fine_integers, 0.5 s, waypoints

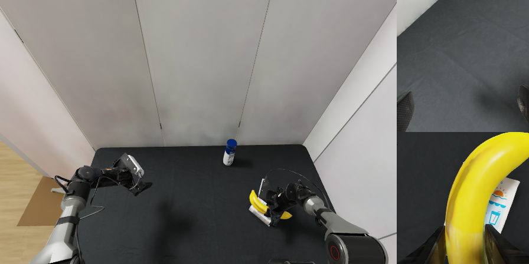R 229 -283 74, 8 18 -98, 90 -43 -1, 32. L 319 228 243, 42 -55 -72, -78 -62 2, 100. Camera -63 28 948, 64 -3 -76, -3 -100 1
22869,-28326,7368,-25551,-16091,-2433,3195,31941,22783,24291,23760,-11357,9520,9970

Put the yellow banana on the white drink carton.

22722,-28385,6122,-25590,-16010,-2376,2682,31986,22769,24234,23822,-11230,9546,9980
